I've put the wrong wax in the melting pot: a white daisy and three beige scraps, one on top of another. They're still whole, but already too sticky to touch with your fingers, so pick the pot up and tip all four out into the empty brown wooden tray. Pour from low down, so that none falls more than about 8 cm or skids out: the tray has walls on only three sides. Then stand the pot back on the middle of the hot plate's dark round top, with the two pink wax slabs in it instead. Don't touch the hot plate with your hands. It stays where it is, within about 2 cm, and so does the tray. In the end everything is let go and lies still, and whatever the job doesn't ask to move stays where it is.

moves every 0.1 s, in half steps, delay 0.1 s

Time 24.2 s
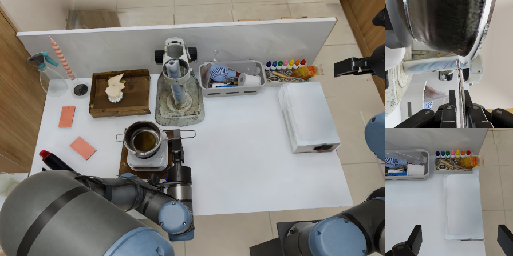C564 R598641359496589545600501506087 L488705350493490599497401490010

L498508500
L498506500
L498504500
hold
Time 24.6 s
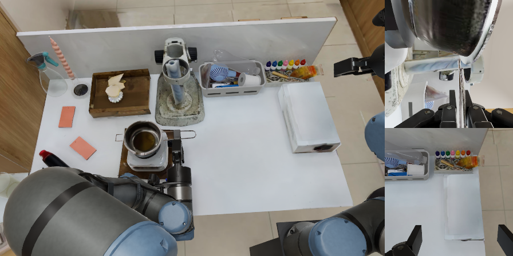C564 R598641359496589545600501506087 L488705350493490599497401490010

hold
hold
L498502500500498500540
L500500500500498500540
L500500500500500500540
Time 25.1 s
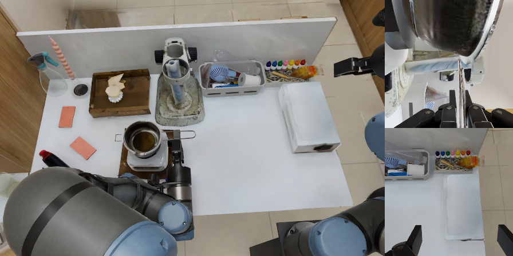C564 R598641359496589545600501506087 L487706350492490599497401490020

L502498500500502500539
L500500500500500500527
L500500500500500500514
hold
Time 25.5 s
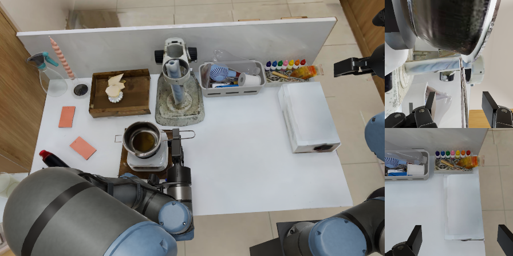C564 R598641359496589545600501506087 L487706350492490599497401490058

hold
L503498488492500500500
L502498476486500499500
L505496470482500498500
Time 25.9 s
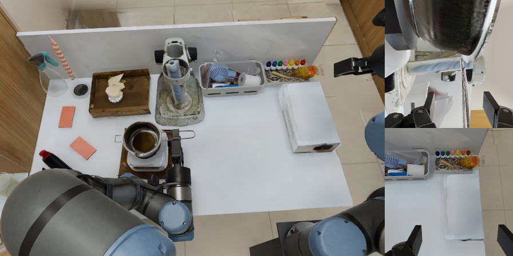C564 R598641359496589545600501506087 L487706349492493599497400493059

L503496470482500498500
L505492470482502498500
L504490468480502497500
L503492478484502498500
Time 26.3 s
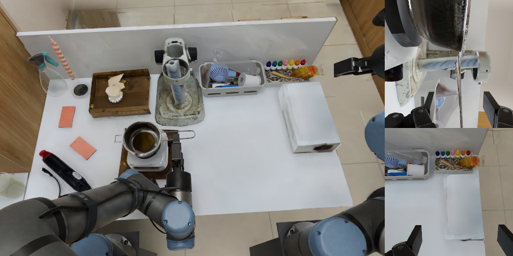C564 R598641359496589545600501506087 L488705343492505600496400505059

L503462480486500499500
L503432480486500499500
L495402486498494491500
L484402496510490484500
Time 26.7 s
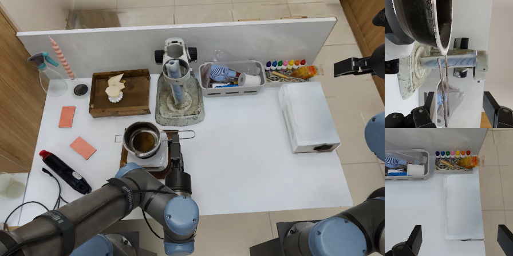C564 R598641359496589545600501506087 L488697339493515599495401514059

L474414504522484477500
L472426506525482473500
L471436508525480471500
L469436509527482472500
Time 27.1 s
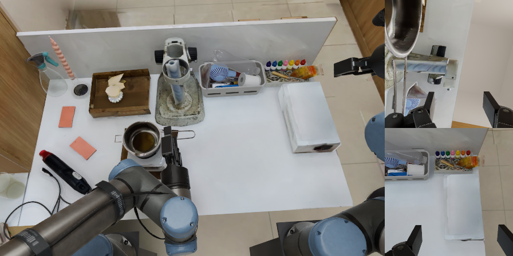C564 R598641359496589545600501506087 L483683340484504599481402501059

L469436509527482472500
L470436507527482472500
L470438507525480473500
L471436508527480474500
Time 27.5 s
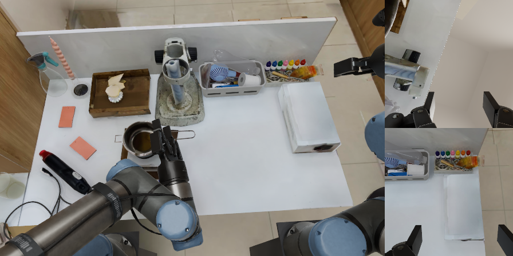C564 R598641359496589545600501506087 L478672341472492596465408482059

L470436507527480474500
L470436507527482472500
L468436507527482472500
L468438507527482472500
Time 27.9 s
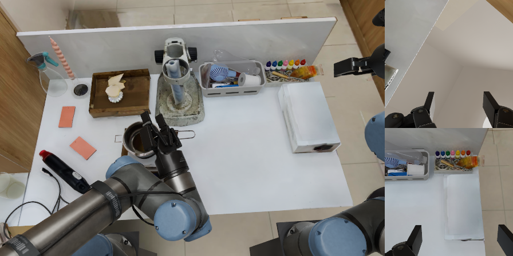C564 R598641359496589545600501506087 L472660342459482589453420463059

L468438507527480472500
L470438507527480472500
L470438507527480474500
L470438507525480473500
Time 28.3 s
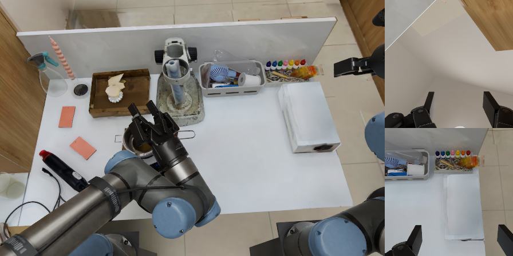C564 R598641359496589545600501506087 L466649343445476580446437444059

L470438507525482473500
L470440507525482473500
L474450506522484478500
L478460505519486482500
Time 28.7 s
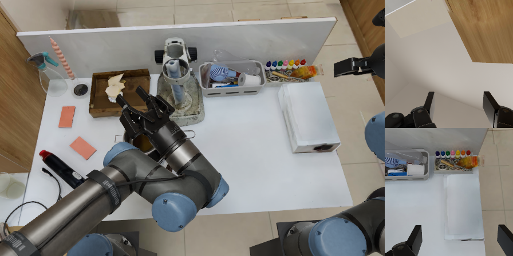C564 R598641359496589545600501506087 L460637344431475567445459428059

L489478503511492490500
L495490503505498495500
hold
hold
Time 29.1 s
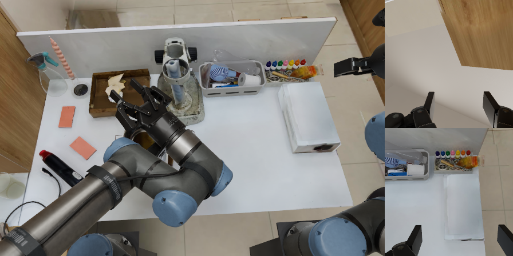C564 R598641359496589545600501506087 L459634345427475564445464424059

hold
hold
L500498500532510471500
L500500500565522442500
L500500500592532417500
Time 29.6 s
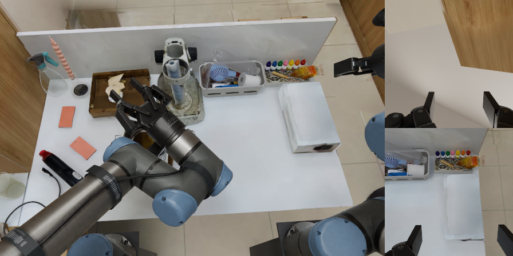C564 R598641359496589545600501506087 L459634345427475564437487423059

L502502500593532420500
L502502500591532419500
L502502500591532419500
L502502500558522448500
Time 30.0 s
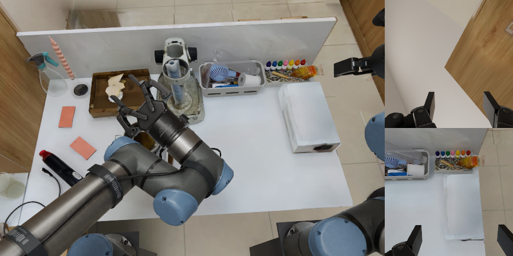C564 R598641359496589545600501506087 L459634345427475564434552446059

L500500498526510477500
hold
hold
hold
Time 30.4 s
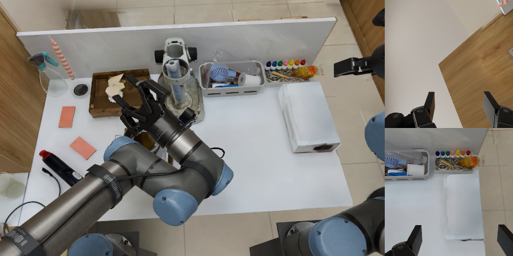C564 R598641359496589545600501506087 L459634345428475564441571461059

L496506501499498498500
L481516502499492494500
L458530502499484487500
L434546501499476479500
L414564498499470471500
L399582492501462463500
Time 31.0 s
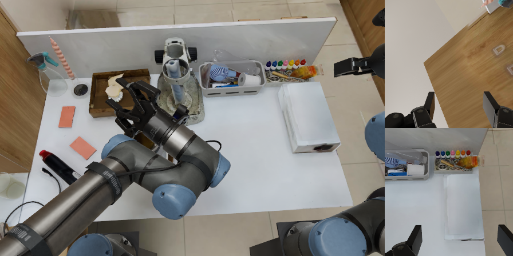C564 R598641359496589545600501506087 L451640345419482556452576455059

L392594486502456457500
L388608477505450454500
L391622468508444449500
L394632460511440445500
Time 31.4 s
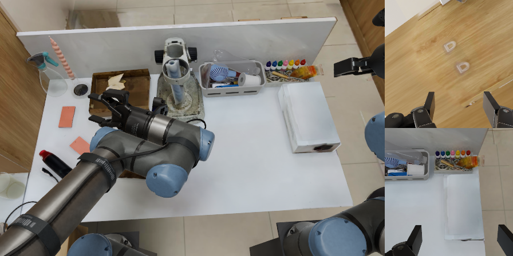C564 R598641359496589545600501506087 L429660341404509527493585449059

L405640457516438442500
L420646456520436441500
L436648458524434442500
L451646464527430441500
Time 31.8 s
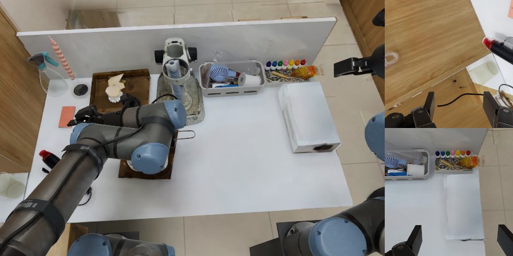C564 R598641359496589545600501506087 L415682334408539496537585462059

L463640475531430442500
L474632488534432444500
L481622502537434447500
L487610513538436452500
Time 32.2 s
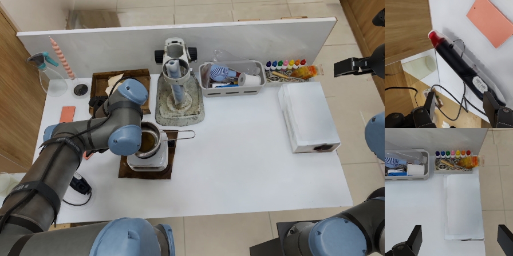C564 R598641359496589545600501506087 L409707330435571473574568503059

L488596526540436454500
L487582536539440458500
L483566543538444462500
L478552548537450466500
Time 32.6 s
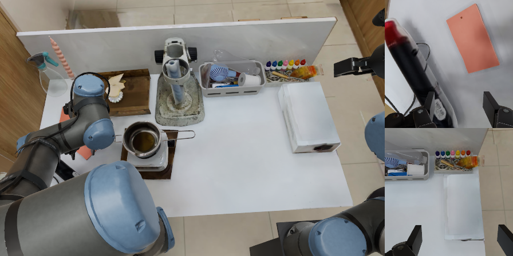C564 R598641359496589545600501506087 L406724335470592474579539547059

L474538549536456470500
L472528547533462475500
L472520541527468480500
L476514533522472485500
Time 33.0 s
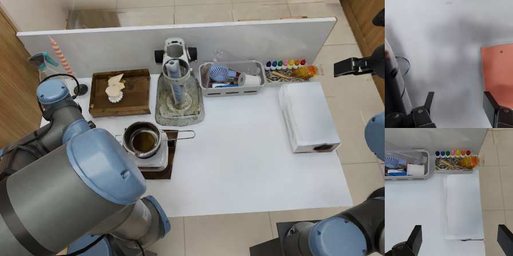C564 R598641359496589545600501506087 L401731344494600492566510574059

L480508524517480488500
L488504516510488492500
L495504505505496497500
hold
